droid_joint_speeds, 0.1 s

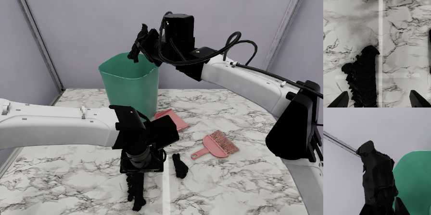R joints 45 132 134 -7 3 56, 493 69 362, 75 66 -8, 32 -47 -82, 27. L joints -65 113 88 -57 -13 -65, 207 51 76, 28 -2 -96, 2 -100 3, 74. Camera -90 -1 568, 77 -1 -64, 0 -100 1

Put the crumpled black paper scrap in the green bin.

[0.01, 0.02, -0.05, 0.07, 0.02, -0.01, 1.00, -0.01, 0.00, -0.11, 0.10, 0.00, -0.01, 0.20]
